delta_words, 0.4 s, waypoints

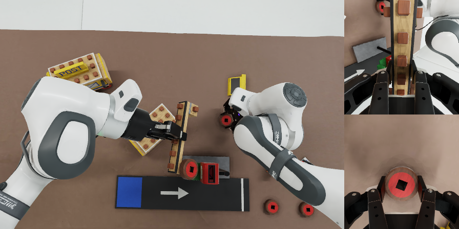R 232 862 110, -26 96 -7, -28 0 96, 52. L 30 588 31, 77 60 -19, 62 -79 1, 32. Camera 878, 2 99 15, 100 -2 0

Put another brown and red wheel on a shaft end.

R left 11 up 161 near 1 cw 2 tipleft 12 close 40 L tipaway 0 close 32
